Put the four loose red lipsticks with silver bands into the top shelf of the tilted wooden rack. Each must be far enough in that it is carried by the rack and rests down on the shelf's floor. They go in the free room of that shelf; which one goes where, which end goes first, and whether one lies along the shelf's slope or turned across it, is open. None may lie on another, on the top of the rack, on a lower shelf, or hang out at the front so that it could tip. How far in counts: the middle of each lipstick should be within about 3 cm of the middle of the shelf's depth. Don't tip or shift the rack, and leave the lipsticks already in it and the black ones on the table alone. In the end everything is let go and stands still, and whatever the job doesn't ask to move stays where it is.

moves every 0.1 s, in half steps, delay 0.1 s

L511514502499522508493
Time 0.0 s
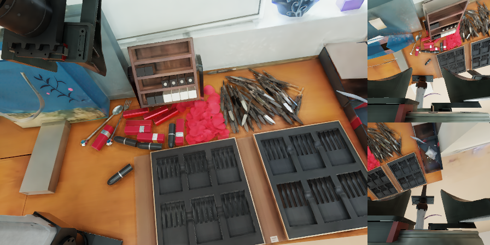C560 R604567287510589545598500478087 L453565319509587548598500481087

L519528503496542515493
L535552505491568526482
L545570508487586531486
L552588508484596536479
L552594508484598536486
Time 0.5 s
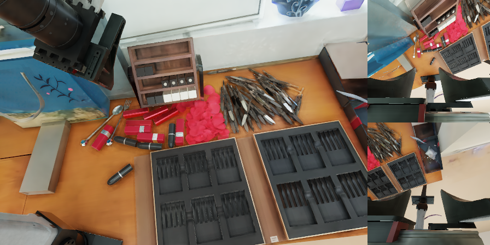C560 R604567287510589545598500478087 L459576320511592537583513445061

L551602506485600538489
L549610507485600535500
L548626506484600536500
L547638504484598536500
L542638500482596537500
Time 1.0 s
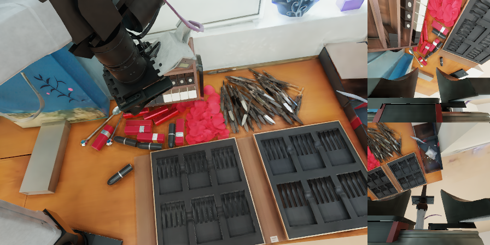C560 R604567287510589545598500478087 L470604320504598518524517404050

L535632498480594538500
L523608498485564528500
L514590500489536520500
L504564502494516512500
L500550500496508508500
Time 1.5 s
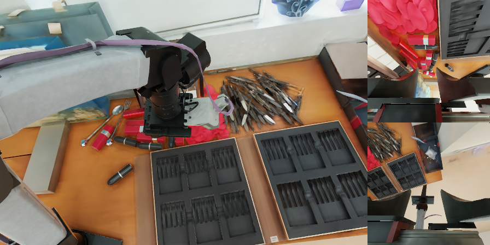C560 R604567287510589545598500478087 L475624319495600507491507401050

L499534498497504507500
L499524498497502507500
L500514500
L501510502
L501506502
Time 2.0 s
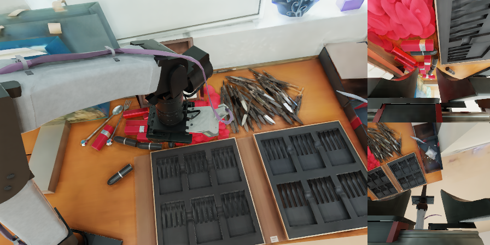C560 R604567287510589545598500478087 L474629319492600505490504401050

L503504500
L504504502
L504504502
L502504503
hold
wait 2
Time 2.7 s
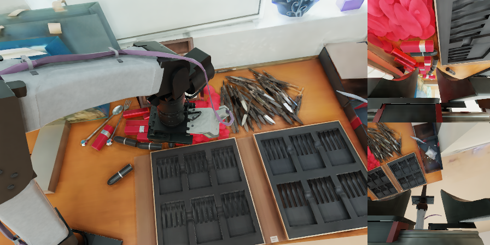C560 R604567287510589545598500478087 L474629319491599505489504401050

hold
L501500504500492497500
L501500509500482497500
L501506509499482498500
L504510509499486498500
L504510509499490498500
L505512511499492498500
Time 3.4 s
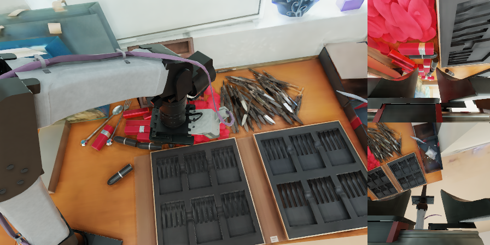C560 R604567287510589545598500478087 L474633319488599503492502400050

L505506511499492498500
L505498511500494497500
L506490513504494495500
L505488511504494495500
L505490511504494495500
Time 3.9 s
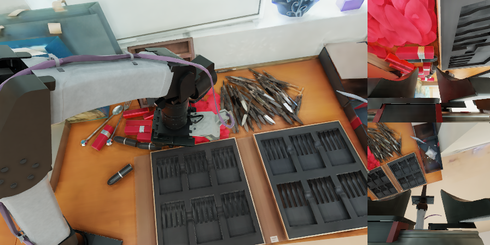C560 R604567287510589545598500478087 L474634319487599502493501400050

L505490511504494495500
L504490509502494496500
L503492508502494496500
L502494503
hold
hold
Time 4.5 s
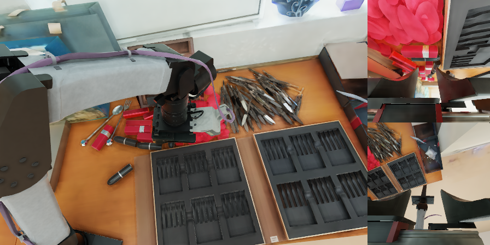C560 R604567287510589545598500478087 L474633320489599503496503400050

hold
L500500500500500500483
L500504500500500500483
L500508500498500501491
L500512500
